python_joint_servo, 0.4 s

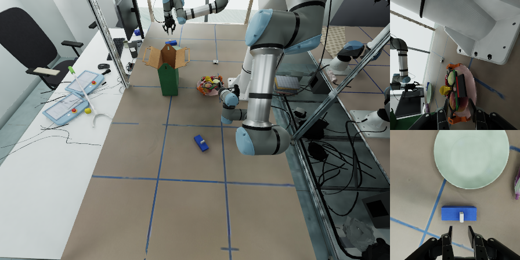R joints 77 -64 63 -75 130 -92, 690 -686 112, 2 -5 -100, 93 36 0, 37. L joints -10 -94 -98 -184 -90 73, 227 138 123, 13 -87 -48, -26 44 -86, 46. Camera 388 1115 996, 1 -56 -83, -100 -3 1
right.servo_j([1.336, -1.124, 1.101, -1.318, 2.267, -1.613])
right.gripper.move(0.037)
left.servo_j([-0.173, -1.643, -1.716, -3.212, -1.564, 1.265])
left.gripper.move(0.046)

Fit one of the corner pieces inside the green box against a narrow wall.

left.servo_j([-0.163, -1.644, -1.681, -3.264, -1.551, 1.241])
